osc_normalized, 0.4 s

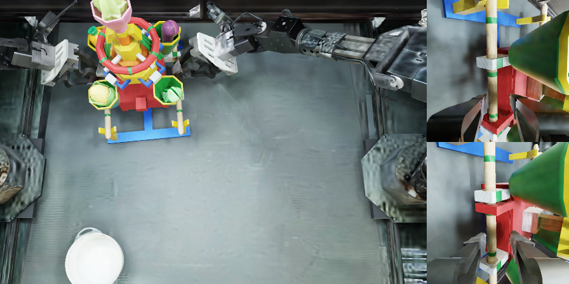R 234 53 85, -9 82 -56, -5 56 83, 28. L 223 237 85, 9 -77 -64, 6 -63 77, 27. Camera -151 -21 908, 26 0 -97, 0 -100 0

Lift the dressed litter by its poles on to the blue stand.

[0.029, -0.269, 0.183, 0.000, 0.000, 0.000, 0.09, -0.019, 0.247, 0.212, 0.006, 0.005, -0.002, 0.09]
